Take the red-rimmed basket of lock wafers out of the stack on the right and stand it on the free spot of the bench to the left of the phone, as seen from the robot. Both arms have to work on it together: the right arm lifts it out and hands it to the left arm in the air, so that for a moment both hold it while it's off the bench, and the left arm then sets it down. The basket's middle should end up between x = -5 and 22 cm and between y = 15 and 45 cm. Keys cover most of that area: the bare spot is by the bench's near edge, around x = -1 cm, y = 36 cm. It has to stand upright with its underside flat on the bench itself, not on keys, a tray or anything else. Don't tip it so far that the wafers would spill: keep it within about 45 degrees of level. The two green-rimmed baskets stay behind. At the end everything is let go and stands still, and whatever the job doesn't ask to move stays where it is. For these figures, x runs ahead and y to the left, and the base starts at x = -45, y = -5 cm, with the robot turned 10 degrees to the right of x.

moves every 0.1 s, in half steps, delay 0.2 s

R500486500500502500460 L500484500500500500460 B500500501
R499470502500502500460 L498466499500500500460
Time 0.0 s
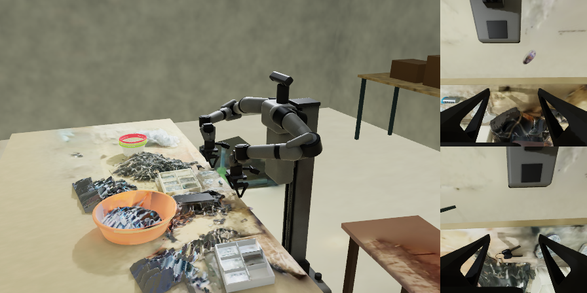C520 R484704738502600500531500405089e521645814 L517704655503600503533502406089e588629614

R491446507499512504464e493410514 L497440501501500503464
R483428513498520506485e498372516 L494422504503500503485
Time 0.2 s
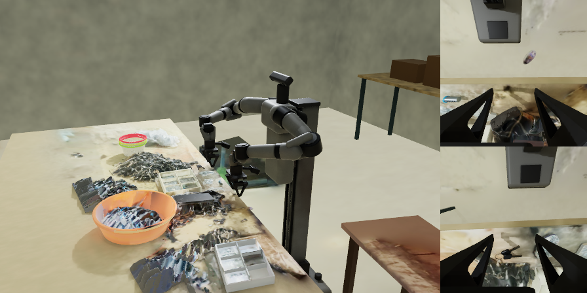C520 R484703738503600500530499405066e520643814 L517702655503600503534502406066e588628614

R473418529498526506500 L488406515504500506500
R465416539499530504500 L482396521506500508500
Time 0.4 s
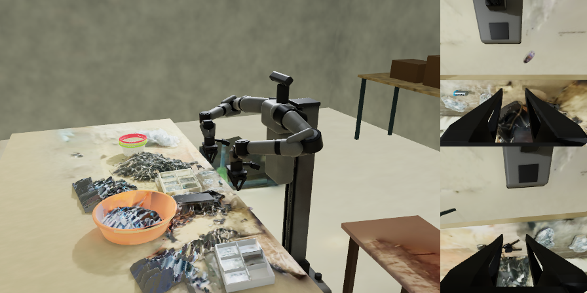C520 R484697738503600498525497403040e520635815 L517696656503600505534504406040e588624614

R455420550498532506500 L480394531508500507500e499436510
R448422551498532506500 L478396532506498506500e495440513
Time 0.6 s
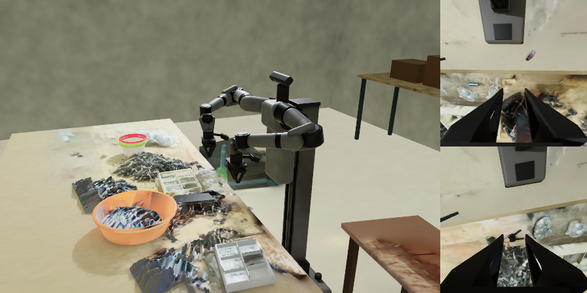C520 R481689740502600495516495401039e521620817 L516687658502600508534507406039e589618615

R441424558498534506500e539408486 L475394536507498509500
R447428553497532503500 L473394541507500509500
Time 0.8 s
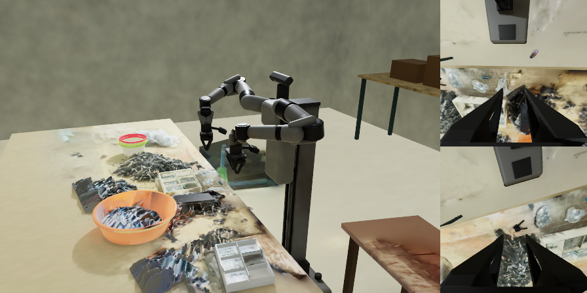C520 R477681744501600493506493400039e524606816 L515677661500599511534510407039e589613616

R448424550496532505500 L477400541508500507500
R447420549495532507500 L475398540509500510500
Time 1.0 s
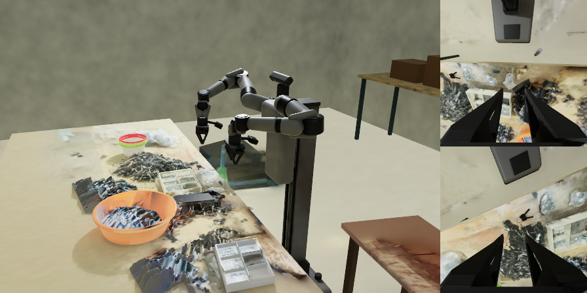C520 R472674749500600492494492400039e528598814 L513667666498599514534514407039e588608617

R457436544496526505500 L480412533507500509500e491462514
R465450539497522503500 L482428527504500506500e490464516
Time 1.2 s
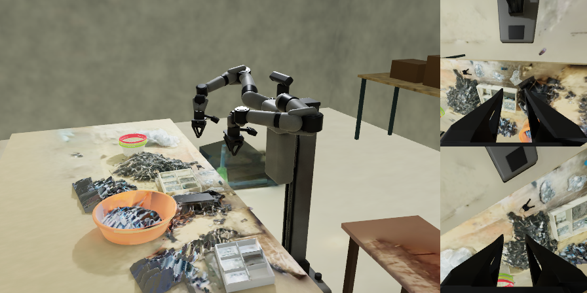C520 R467667754497600491483490402039e531593813 L512657670496598518534518408039e587605618

R480468527497514501500 L486450521
R486478521500510500500 L490464516503500503500
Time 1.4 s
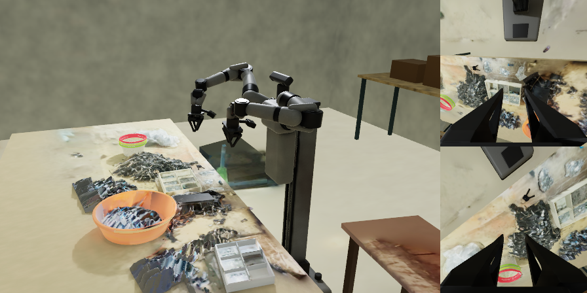C520 R462660757494599489475488404040e533590813 L510649673494598520534521408039e587602619

R495490513 L497486508
R497496508 L496494501
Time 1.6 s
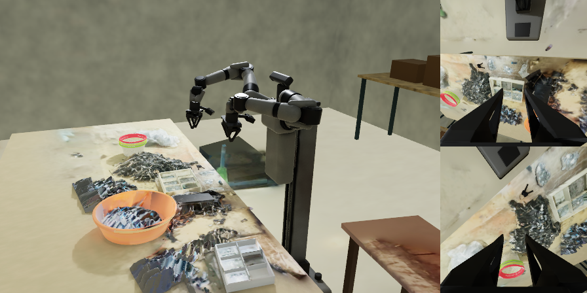C520 R460657759494599487471486405040e534589812 L509644675492597521533522408039e586600620

R500498506 L498498499
R501500504 L497498501
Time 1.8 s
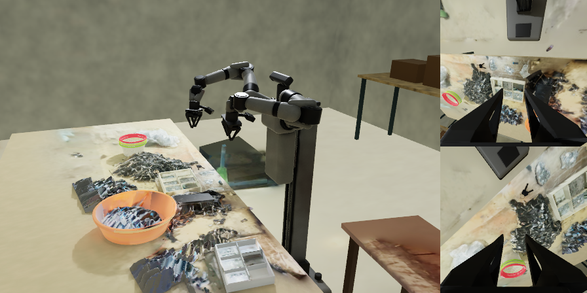C520 R460657760494599487469486406040e534588812 L509644675492597522534523409039e586600620

R499498504
R499498504
R499500504
hold
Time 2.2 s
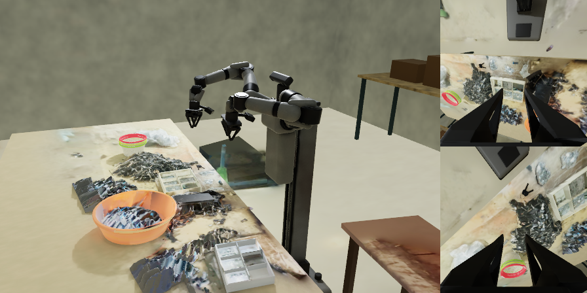C520 R460657760494599488469486406040e534588812 L508644675492597522534523409039e586600620

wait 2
B504498500
B509495500
B513493500
B516491500
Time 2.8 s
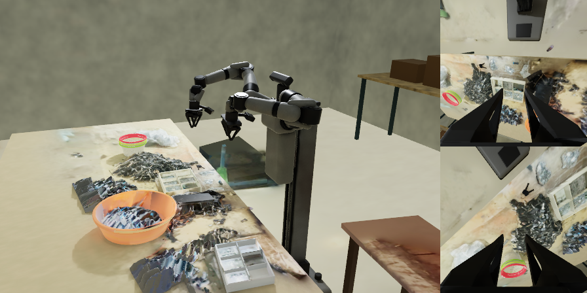C520 R460657760494599488469487406040e533588812 L508644675493597522534523409039e585600620

B517491500
B518491500
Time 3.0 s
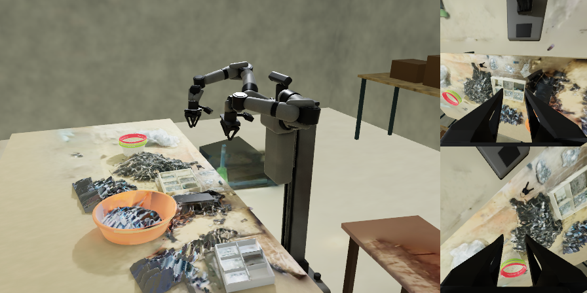C520 R458657761494599488469487406040e532588813 L507644676493597522534523409039e584600620

B518491500
B518491500
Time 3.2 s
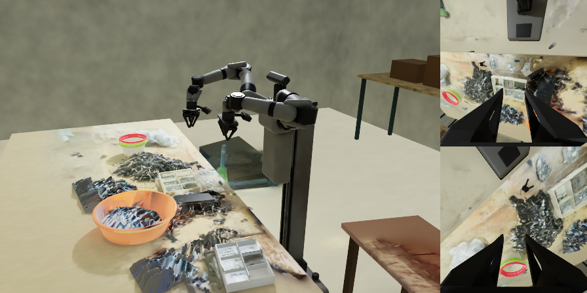C520 R456657761494599488469487406040e529588813 L504644676493597522534523409039e581600620

B517490500
B517490500
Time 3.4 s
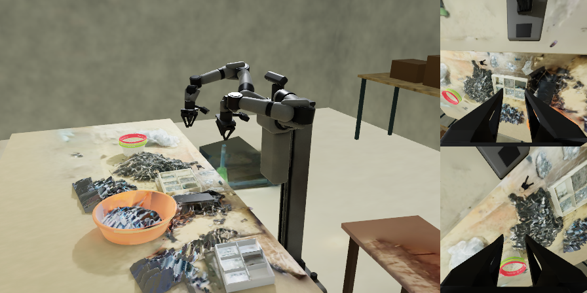C520 R453657761494599488469487406040e527588813 L502644676493597522534523409039e579600621

B517490500
B518491500
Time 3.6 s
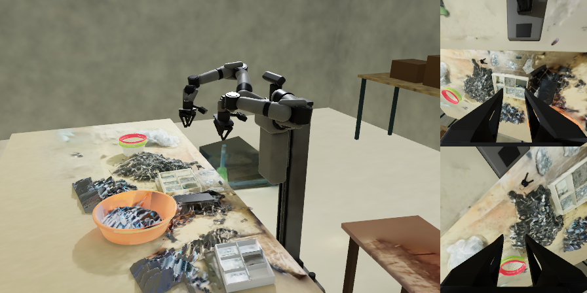C520 R451657761494599488469487406040e524588813 L499644676493597522534523409039e576600621

B518491500
B518491500
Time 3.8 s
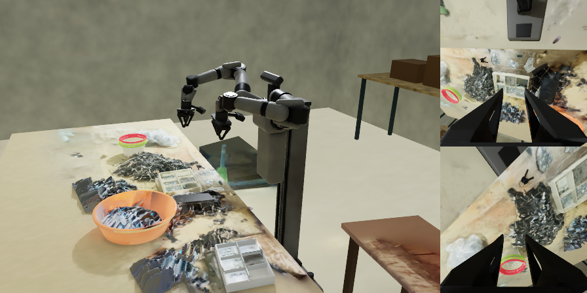C520 R448657762494599488469487406040e522588814 L497644677493597522534523409039e574600621

B517490500
B517490500
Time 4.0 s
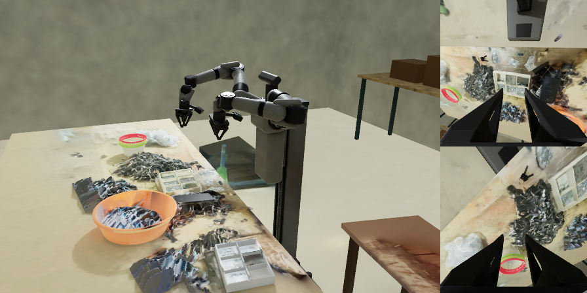C520 R446657762494599488469487406040e519588814 L494644677493597522534523409039e571600622

B517490500
B518491500
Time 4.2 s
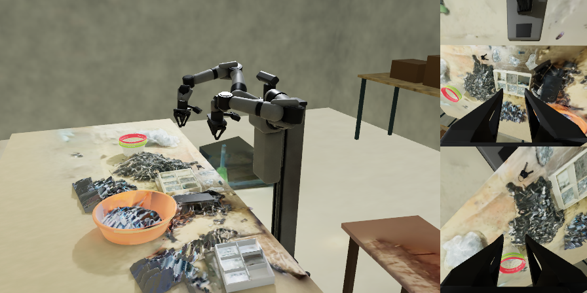C520 R443657762494599488469487406040e517588814 L492644677493597522534523409039e569600622

B518491500
B518491500
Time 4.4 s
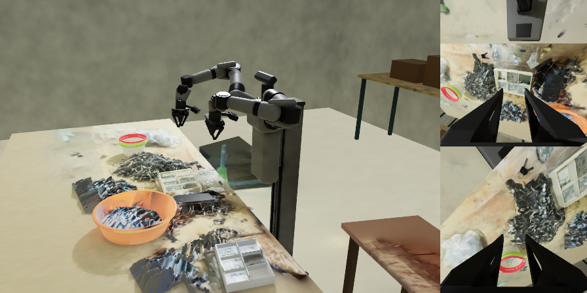C520 R441657763494599488469487406040e514588815 L489644678493597522534523409039e566600622

B517491500
B517490500
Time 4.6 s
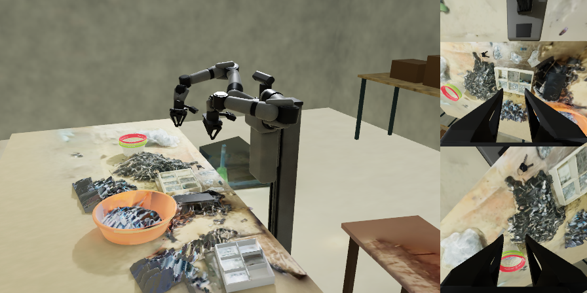C520 R438657763494599488469487406040e512588815 L487644678493597522534523409039e564600623

B517490500
B518490500
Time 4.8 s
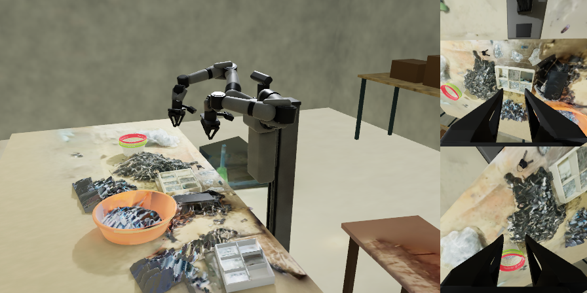C520 R436657763494599488469487406040e509588815 L484644678493597522534523409039e561600623

B518490500
B518491500
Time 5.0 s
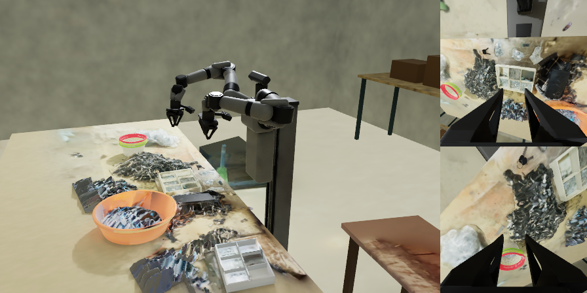C520 R433657764494599488469487406040e507588816 L482644679493597522534523409039e559600623

B518491500
B517491500
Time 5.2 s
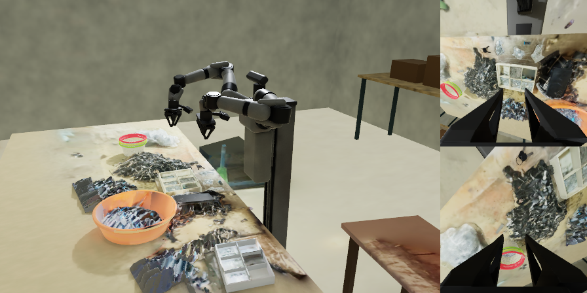C520 R431657764494599488469487406040e504588816 L479644679493597522534523409039e556600624

B517491500
B517490500
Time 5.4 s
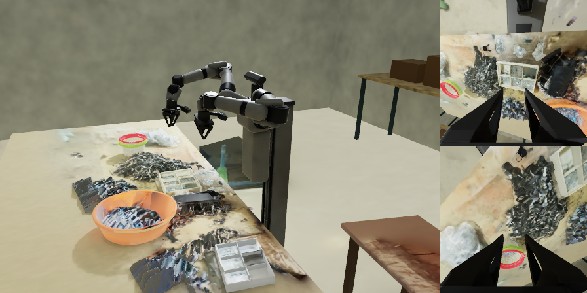C520 R428657764494599488469487406040e502588816 L477644679493597522534523409039e554600624

B517490500
B518490500
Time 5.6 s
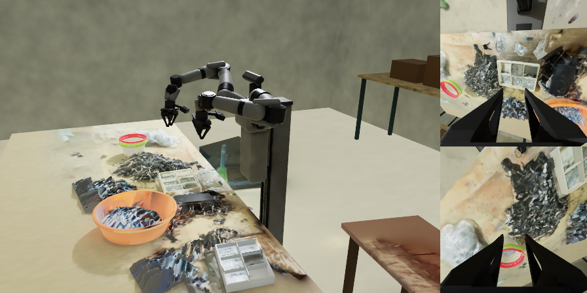C520 R426657765494599488469487406040e499588817 L474644680493597522534523409039e551600624

B518491500
B518491500
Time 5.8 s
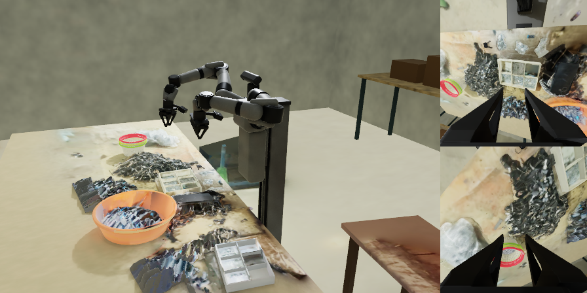C520 R423657765494599488469487406040e497588817 L472644680493597522534523409039e549600625

B518491500
B517491500
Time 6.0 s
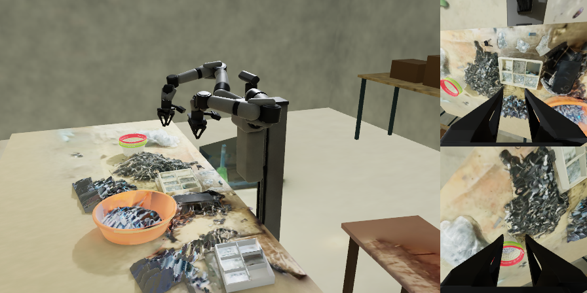C520 R421657765494599488469487406040e494588817 L469644680493597522534523409039e546600625

B517490500
B517490500
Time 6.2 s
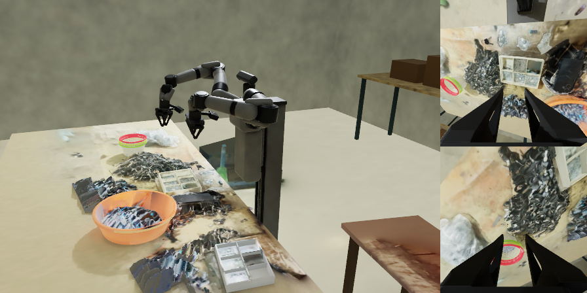C520 R418657766494599488469487406040e492588818 L467644681493597522534523409039e544600625

B517490500
B518490500
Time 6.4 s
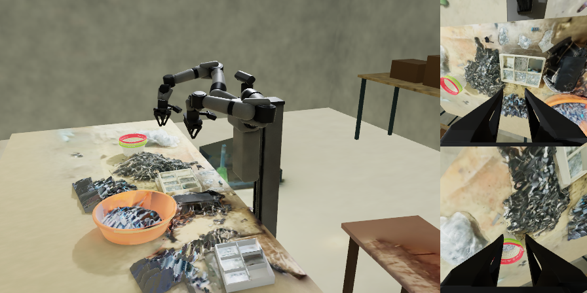C520 R416657766494599488469487406040e489588818 L464644681493597522534523409039e542600626

B513493500
B509495500
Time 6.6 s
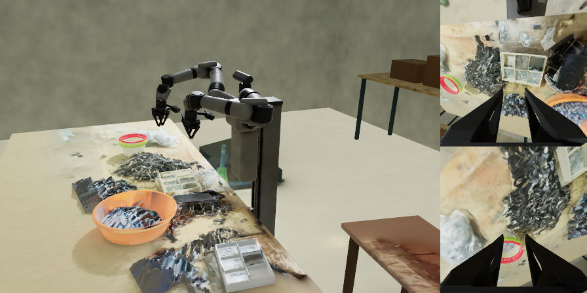C520 R413657766494599488469487406040e487588818 L462644681493597522534523409039e539600626

B505498500
hold
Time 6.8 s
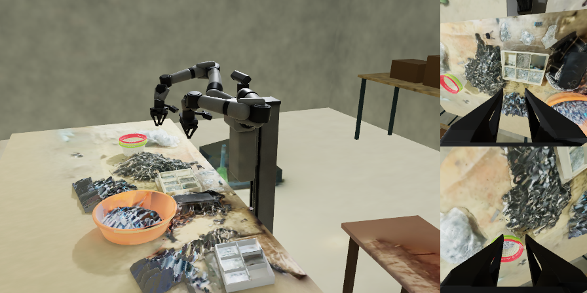C520 R411657767494599488469487406040e485588819 L460644682493597522534523409039e537600626

hold
hold
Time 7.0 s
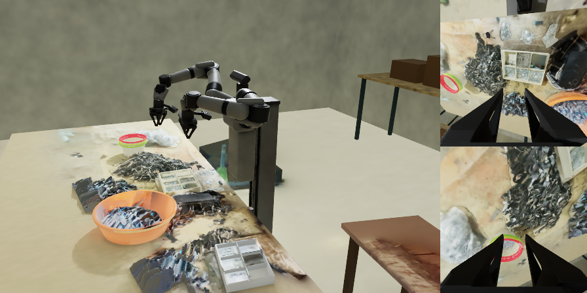C520 R411657767494599488469487406040e484588819 L459644682493597522534523409039e536600626

hold
R486504510497508501500e497502501
R452518540491524501500e488516504
R412538579486546504500e476532507
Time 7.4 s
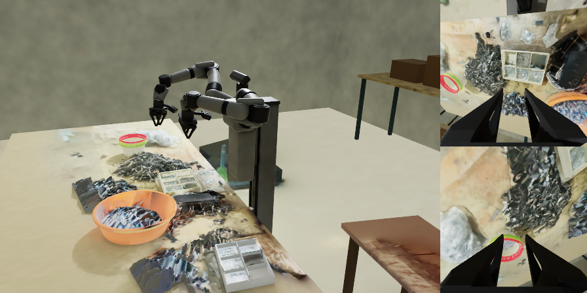C520 R410657767494599488469487406040e484588819 L459644682493597522534523409039e536600626

R393568615484560503500e467548509
R405584630487560502500e466554511
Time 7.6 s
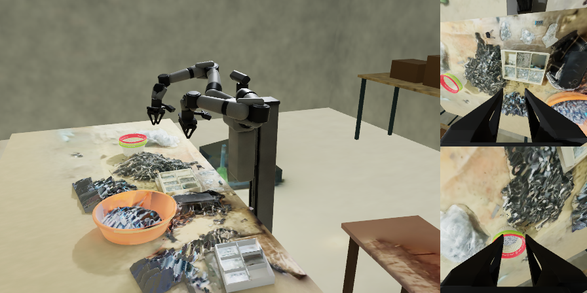C520 R404657773491599486459484410040e483590819 L459644682493597522534523409039e536600626

R427580627491554501500e473550510
R461558586494534500500e483536507
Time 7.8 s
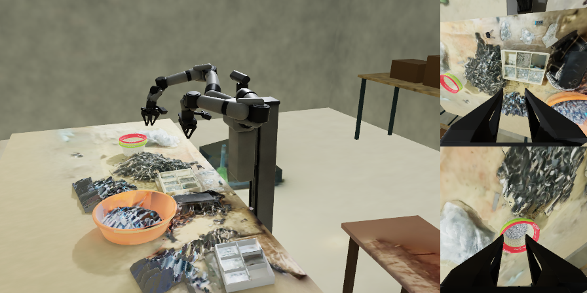C520 R393663785486598484441479422040e480594820 L459644682493597522534523409039e536600626

R487530531496514501500e492518504
R498512499
